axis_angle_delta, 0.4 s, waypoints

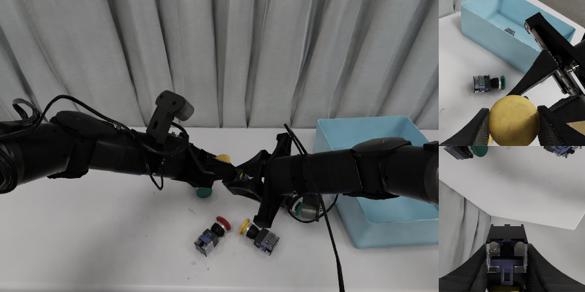R 354 -40 181, 39 76 -52, -92 32 -23, 26. L 354 -7 217, 32 -80 -51, -80 -51 30, 37. Camera -2 -7 569, 75 0 -66, -1 -100 -1

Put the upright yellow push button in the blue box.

right position: -0.1 0.1 0.0; rotation: -0.45 -0.36 0.82 0.4; gripper: 1.4
left position: 0.0 0.0 0.0; rotation: 0.31 -0.69 0.65 0.6; gripper: 7.0
